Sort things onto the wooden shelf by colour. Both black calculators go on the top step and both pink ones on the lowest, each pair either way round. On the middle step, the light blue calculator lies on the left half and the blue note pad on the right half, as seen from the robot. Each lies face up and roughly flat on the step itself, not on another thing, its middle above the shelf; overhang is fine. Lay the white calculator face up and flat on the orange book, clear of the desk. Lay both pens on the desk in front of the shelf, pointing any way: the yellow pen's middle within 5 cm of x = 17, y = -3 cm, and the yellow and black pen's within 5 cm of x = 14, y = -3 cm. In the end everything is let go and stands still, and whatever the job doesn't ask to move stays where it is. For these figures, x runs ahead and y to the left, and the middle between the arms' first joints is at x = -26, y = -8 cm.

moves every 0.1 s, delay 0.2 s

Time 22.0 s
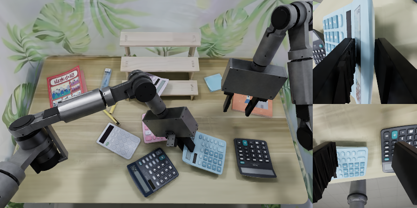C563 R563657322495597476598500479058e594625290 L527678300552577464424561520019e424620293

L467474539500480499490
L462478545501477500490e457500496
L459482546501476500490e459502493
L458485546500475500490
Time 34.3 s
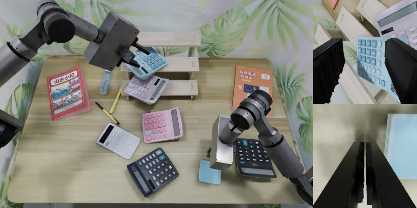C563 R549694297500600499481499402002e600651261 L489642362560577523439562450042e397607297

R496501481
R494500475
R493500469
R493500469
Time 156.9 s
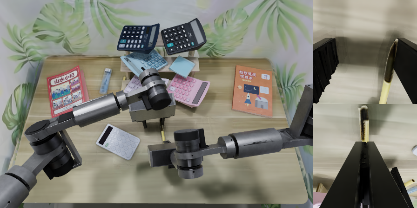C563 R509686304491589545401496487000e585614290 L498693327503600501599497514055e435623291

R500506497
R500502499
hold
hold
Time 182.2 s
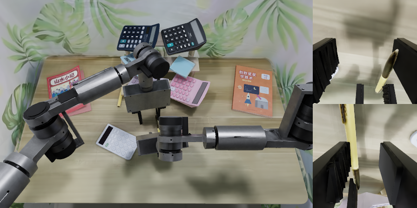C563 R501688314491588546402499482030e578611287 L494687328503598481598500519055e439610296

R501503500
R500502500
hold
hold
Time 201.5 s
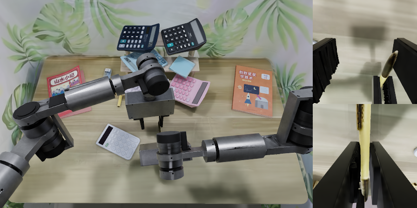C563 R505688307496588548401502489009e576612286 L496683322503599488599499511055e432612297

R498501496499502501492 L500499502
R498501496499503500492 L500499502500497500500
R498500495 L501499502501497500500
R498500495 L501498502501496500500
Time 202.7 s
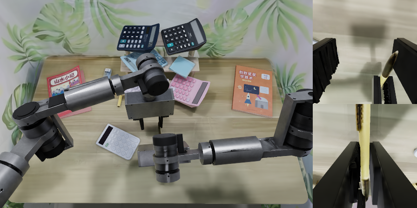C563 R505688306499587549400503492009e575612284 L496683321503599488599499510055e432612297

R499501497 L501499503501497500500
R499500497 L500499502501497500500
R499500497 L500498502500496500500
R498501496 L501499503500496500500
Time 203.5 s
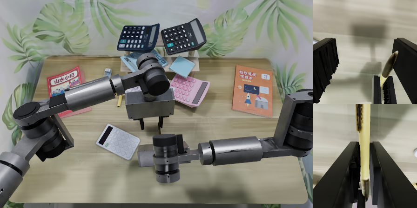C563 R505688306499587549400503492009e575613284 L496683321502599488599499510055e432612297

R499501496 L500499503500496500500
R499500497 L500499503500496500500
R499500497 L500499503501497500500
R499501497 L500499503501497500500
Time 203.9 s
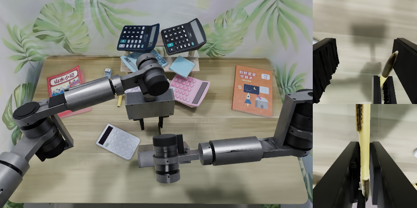C563 R505688306499587549400503492009e575613284 L496683321503599488599499510055e432612297

R499501497 L501499503501496501500
R499500497 L500499503501496501500
R499500497 L500499502500496500500
R499501497 L501499503500496500500
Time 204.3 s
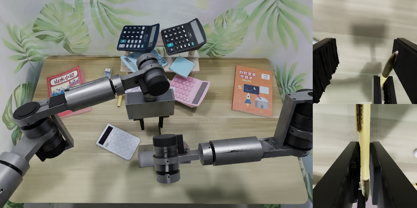C563 R505688306499587549400503492009e575613284 L496683321502599488599499510055e432612297

R498501496 L500499503501497500500
R498500496 L500498503501497500500
R499500497 L500499503501496500500
R499501497 L500499503501496500500
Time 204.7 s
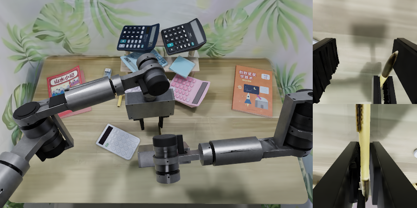C563 R505688306499587549400503492009e575613284 L496683321503599488599499510055e432612297

R498501497 L501499503500496500500
R499500497 L500499502500496500500
R499500496 L500499502501497500500
R498501496 L501499503501497500500
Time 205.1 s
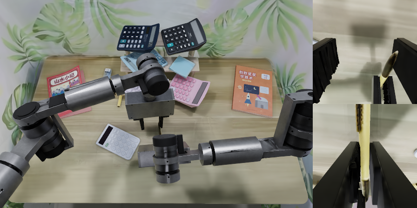C563 R505688306499587549400503492009e575613284 L496683321503599488599499510055e432612297

R499501497 L500499503501496501500
R499500497 L500499503501496501500
R499500497 L501498503500496500500
R499501497 L500499503500496500500
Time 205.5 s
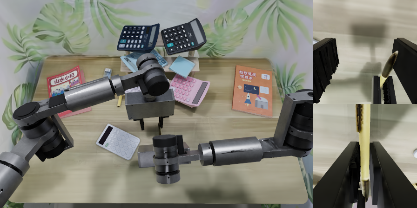C563 R505688306499587549400503492009e575613284 L496683321503599488599499510055e432612297

R499501497 L500499503501497500500
R499500497 L500499503501497500500
R498500496 L500499503501496500500
R499501496 L500499503501496500500
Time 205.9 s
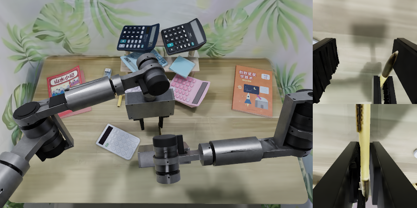C563 R505688306499587549400503492009e575613284 L496683321503599488599499510055e432612297

R499501497 L500499503501496500500
R499500497 L500499502500496500500
R499500496 L500499503500496501500
R498501497 L501499503501497501500
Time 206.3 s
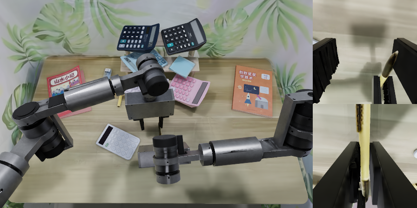C563 R505688306499587549400503492009e575613284 L496683321503599488599498510055e432612297

R498501497 L501499503501497500500
R499500496 L500499503501496500500
R499500497 L500499503501496500500
R499501497 L500499503501496500500
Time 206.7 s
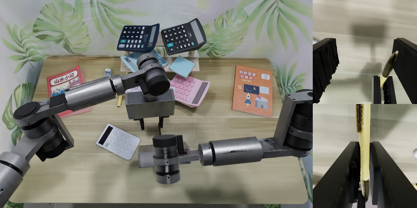C563 R505688306499587549400503492009e575613284 L496683321502599488600499510055e432612297

R499500497 L500499503500496500500
R499500496 L500499503500496500500
R499501496 L500499503501497500500
R498501497 L500499503501497500500
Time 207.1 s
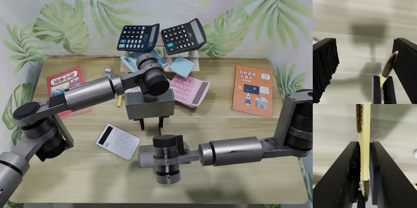C563 R505688305499587549400503492009e575613284 L496683321503599487599498510055e432612297

R498500497 L500499503501496501500
R499500497 L500499503501496501500
R499501496 L501498503501496500500
R499501496 L500499503500496500500
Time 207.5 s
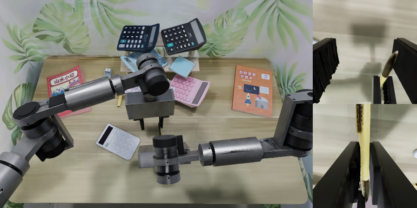C563 R505688305499587549400503492009e575613284 L496683321503599488599499510055e432612297

R499500497 L500499503500496500500
R498500497 L500499503501497500500
R498501497 L500499503501497500500
R499501497 L500499503501496500500
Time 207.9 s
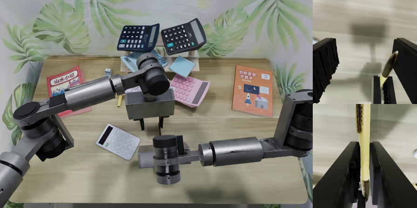C563 R505688305499587549400503492009e575613284 L496683321503599487599499510055e432612297

R499500496 L500499503501496501500
R499500496 L500499503501496501500
R499501497 L500499503501496500500
R498501497 L500499503500496500500
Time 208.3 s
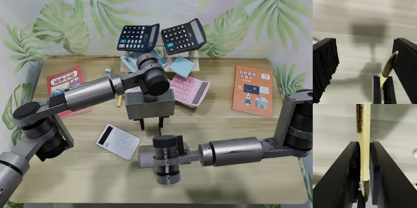C563 R505688305499587549400503492009e575613284 L496683321503599488599499510055e432612297

R499500497 L500499503500496500500
R499500496 L501499503501497500500
R498500496 L500499503501497500500
R499501497 L500499503501496500500
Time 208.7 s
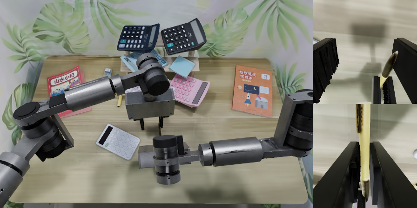C563 R505688305499587549400503492009e575613284 L496683321503599487599499510055e432612297

R499501497 L500499503501496501500
R498500497 L500499503501496501500
R498500497 L500499503501496500500
R499501496 L500499503500497500500
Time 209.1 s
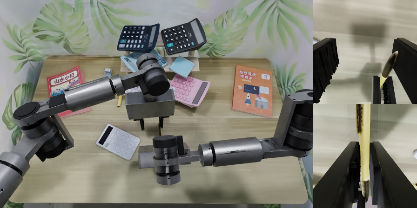C563 R505688305499587549400503492009e575613284 L496683321503599488599499510055e432612297

R499500496 L500499503500497500500
R499500497 L500499503501496500500
R498501497 L500499503501496500500
R499500497 L500499503501496500500
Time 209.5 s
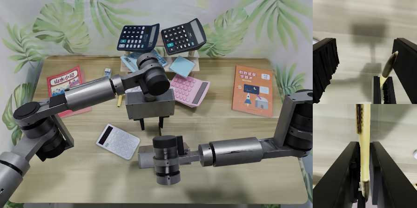C563 R505688305499587549400503492009e575613284 L496683321503599487600499510055e432612297

R499500497 L500499503501496500500
R499501497 L500499503501496501500
R499501496 L500499503500496501500
R498500496 L501499503500496500500
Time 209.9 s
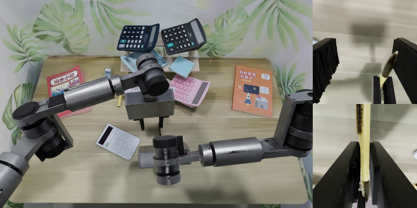C563 R505688305499587549400503492009e575613284 L496683321503599488599498510055e432612297

R498500497 L500499503501497500500
R499500497 L500499503501497500500
R499501497 L500499503501496500500
R499501497 L500499503501496500500
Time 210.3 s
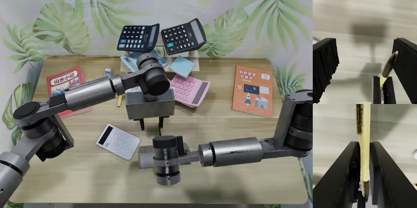C563 R505688305499587549400503492009e575613284 L496683321503599487599499510055e432612297

R499500497 L500499503501496500500
R499500496 L500499503501496501500
R498501496 L500499503500496500500
R498501497 L500499503500496500500
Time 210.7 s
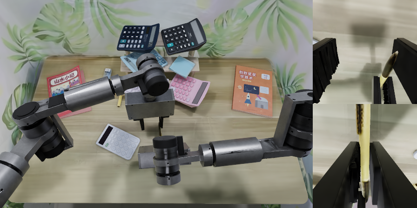C563 R506688305499587549400503492009e575613284 L497683321503599488599498510055e432612297

R499500497 L500499503501497501500
R498500496499502501492 L501499503501497500500
R496500496 L500499503501496500500
R496500496499502501492 L500499503501496500500
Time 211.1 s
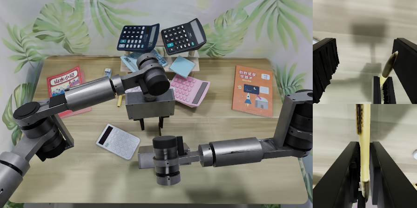C563 R505688305499587549400503493009e574613284 L496683321503599487600499510055e432612297

R496500496 L500499503501496500500
R495500496500502502492 L500499503500495501500
R495500496500503502492 L500499503500495501500
R495499496499503501492 L501499503501495500500
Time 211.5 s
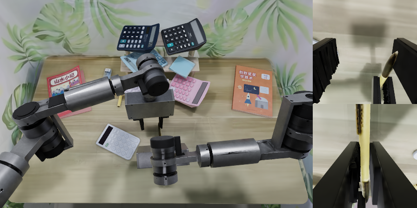C563 R505688305500587549400503494009e573613283 L496683321502599487600499509055e432612297

R495499496 L501499503501494500500
R496500496 L500499503501493500500
R496500496 L500499503501492500500
R496500496499502501492 L501499503500492501500
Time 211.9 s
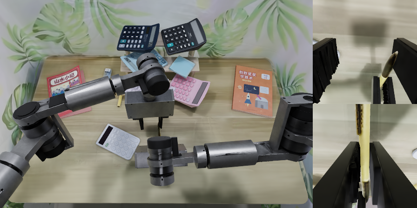C563 R504688305501587549400503497009e572612282 L496683321502599488600499506055e432612297

R495499496 L502499503500491501500
R495499496 L501498503501490501500
R495500496 L500499503501489500500
R496499496 L501499503500489500500
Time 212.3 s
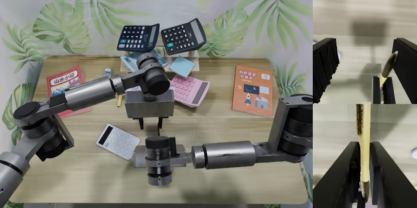C563 R504688305502587549400504498009e571612281 L496683321502599487600499504054e432612297

R496499496500501501492 L501499503500489501500
R494499496500502502492 L502499503500488501500
R495499496 L501499502500488501500
R495500496 L501499502501487501500
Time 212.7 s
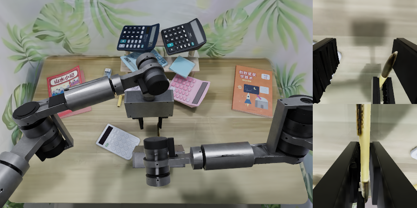C563 R503688304503587549400504499009e570612281 L496683321502599487600498502054e432612297

R495500496499501501492 L501499502500486501500
R495499496 L501499502500486501500
R496499496 L501499502500485501500
R497499496 L501499502501485501500
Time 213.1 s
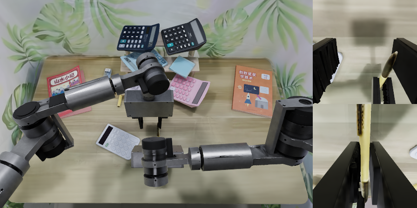C563 R503688304504587549400503501009e569612280 L495683321502599487600498500054e432612297

R497500496 L501499502501484501500
R497500496 L501499503501485501500
R497499496 L501499503501484501500
R497499496 L501499502501484501500
R497500496 L501499503501484501500
R497500496 L501499503501484501500
R496499497 L501499503501484501500
R496499497 L501499503501484501500
R497500496 L501499503501484501500
R497500496 L501499502501484501500
R497499496 L501499503501484501500
R497499496 L501499503501484501500
R497500496 L501499503501484501500
R497500496 L501499503501484501500
R497499496 L501499503501484501500
R497500496 L501499503501484501500
R497500496 L501499503501484501500
R497499497 L501499503501484501500
R497500496 L501499503501484501500
R497500496 L501499503501484501500
R496499496 L501499503501484501500
R497499496 L501499503501484501500
R500500498499498501492 L501499503501484501500
R501500500499497501492 L501499503501484501500
R502499500499497501492 L501499503501485501500
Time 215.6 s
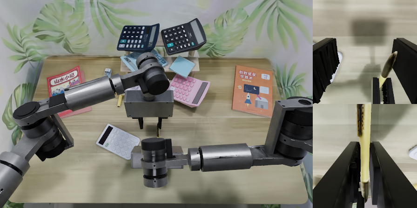C563 R503688304503587549400503501009e569612280 L495683321502599487600498500054e432612297

R502499499500497501492 L501499503501487501500
R501500500500497501492 L501499502500488501500
R502500500499497500492 L500499502500490501500
R500500500500500500492 L507497510502488499500
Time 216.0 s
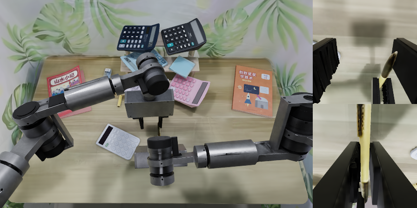C563 R504688304500587549400503496009e572612282 L496683321502599488600498505054e432612297

R500500500500500500492 L501500503501494500500
R493499493498498503492 L501500501500495500500
R499500498 L500500501500496500500
R500500499 L500499502501496500500
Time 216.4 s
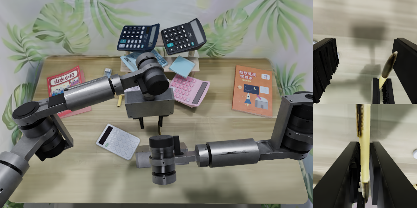C563 R505688305500587549400504493009e573613283 L496683322502599489600499509055e432612297

R500499500 L501499502500496500500
R500499500 L501499502500496501500
R500500500 L501499502500496501500
R500500499 L501499501500496500500
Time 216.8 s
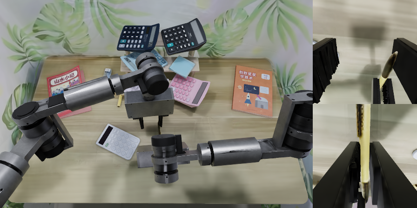C563 R505688305499588548400504492009e574613284 L496683322503599488599499510055e432612297

R500499499 L501500501501496500500
R500499500 L500500502501496500500
R500500500 L500499501500496500500
R501500500 L500500501500497500500
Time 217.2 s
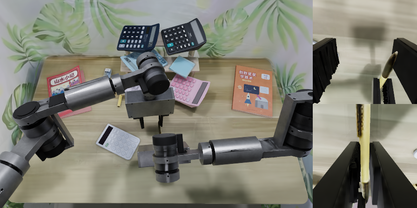C563 R505688306499588548400503492009e575613284 L496683322502599489599499510055e432612297

R501500500
L500499501500497500500
L500500501500497500500
hold
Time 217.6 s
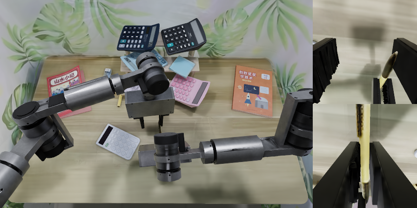C563 R506688306498588548400503491009e575613285 L496683322503599489599498511055e432612297

R499499499500502500492 L500499501500498503500
R499499499500502499492 L500498502500499506500
R499500499500502497492 L501498502500500507500
R499500499500502496492 L500498501500500506500
R499499498500502497492 L500498501500498506500
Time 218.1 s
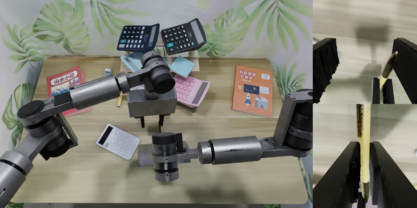C563 R506688306501588548400505493009e574612284 L497682323498599488599503511055e436610297

R499499499501501496492 L500498501500497506500
R499500498500501497492 L500497501500497506500
R499500498500501498492 L500498500500497507500
L501498500500497507500
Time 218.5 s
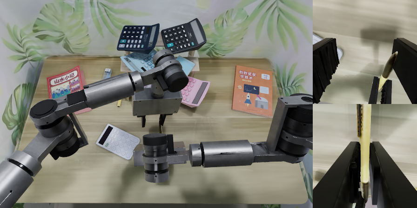C563 R506688306507587549401510497009e569611281 L497682323489599487598512512055e445607295

R499500498500500498492 L501498501500497506500
R500500499500500497492 L500498501500496506500
L500497500500497507500
L501498501501498505500
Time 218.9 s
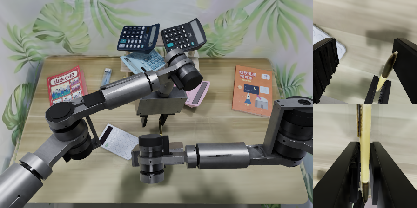C563 R506688306511586549401513498009e567610279 L497681322480597485596522516055e454604292

L501499501501498503500
hold
Le497498502
Le495498504
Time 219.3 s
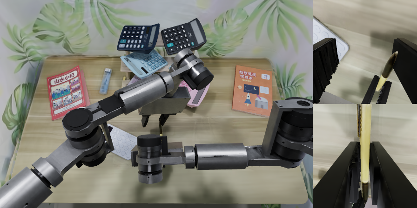C563 R506688306511586549401514499009e566610278 L497680322474595485594528518055e463602288

L499499502e496500503
Le496502502
Le495502503
Le495502503
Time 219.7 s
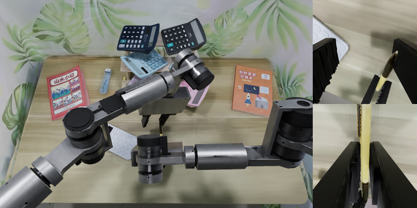C563 R506688306511586549401514499009e566610278 L497680322474595485594529519055e464601288

Le495502503
R499500499500500499528 Le495501503
R499500499500500499528 Le495501503
R499500499500499500510 Le495501503
Le495502503
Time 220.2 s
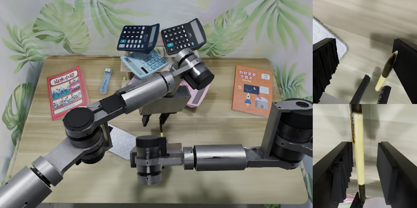C563 R505688304511587548401514498031e565610278 L497680323475596486593528522055e464601288

Le495502503
Le495502503
R500494497 Le495501503
R499489494 Le495501503
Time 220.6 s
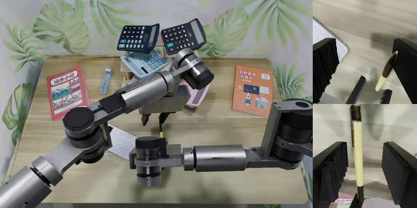C563 R504688304511587548401513498036e565610278 L497680323474596486594528521055e464600288

R498491495 Le495501503
R500491495 Le495500503
R502489494499499502500 Le495500503
R502488494499498503500 Le495500503
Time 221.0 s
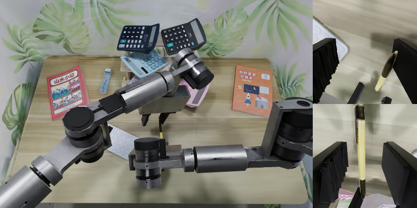C563 R505685302511587548401514497036e565609278 L497680323474596486594528521055e463600288

R503489495 Le495500503
R503489494500498502500 Le495500503
R501493496 Le495500504
R506496499 L500501499500501499500e486501509
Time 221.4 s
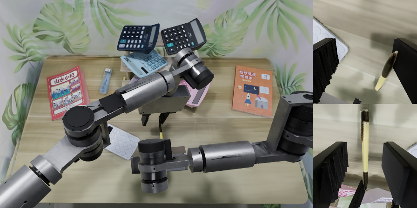C563 R506680299507588548401511495036e568608281 L497680323474596486594528521055e463600288

R511496498500499501500 L499501498501501498500e479502513
R512495498500498502500 L499501499501501497500e478502513
R512495498500498502500 L499502498501501497500
R513496498499499502500 L499501498501501498500
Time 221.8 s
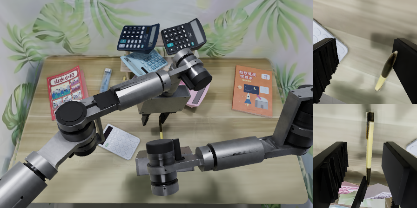C563 R508676298504588548401508493036e572608285 L497680324476596488594526520055e459599291

R513495498499499502500 L499501498501502498500
R507497499 L499501498
R508499500500499501500 L499502497500501498500
R512499500500498502500e513495510 L500502497501501497500
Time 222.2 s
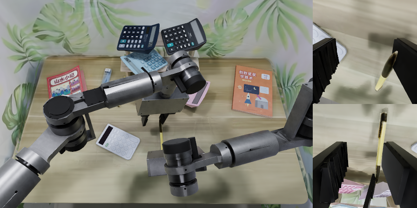C563 R513674297501588547401505491036e578608289 L497680323479597490596523519055e453600294

R514499500e515494510 L499502497501501497500
R514499500500499501500 L499502496501501497500
R513499500500498502500 L499502496501502497500
R514499500500498502500 L498502496501502497500
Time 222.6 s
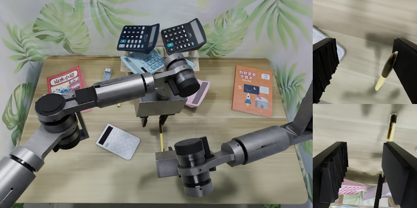C563 R518674296498589546401503489036e583607292 L497681323483598492597519518055e448601296

R514499500500499502500 L498502496501501497500
R511499500 L498502497
R510500500 L499502496500501498500
R510500500 L499501496501502497500
